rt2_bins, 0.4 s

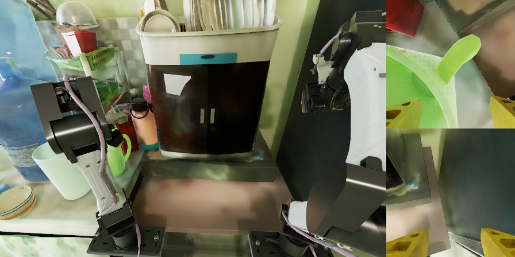R 199 -312 351, 65 -27 -71, -19 -96 20, 47. L 275 363 175, 32 -12 -94, -50 -87 -6, 60. Camera -259 1 559, 85 8 -52, 7 -100 -3

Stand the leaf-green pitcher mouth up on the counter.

0 128 128 128 128 128 128 126 123 127 141 126 130 128 94
